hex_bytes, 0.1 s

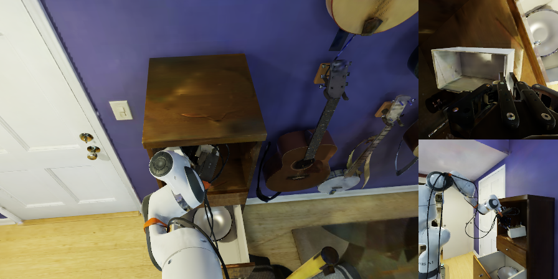R -52 887 512, 21 89 42, -30 46 -83, 11. Camera 1204, 0 79 61, 100 0 0

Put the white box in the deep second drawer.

8067FF7FD800800800DF4
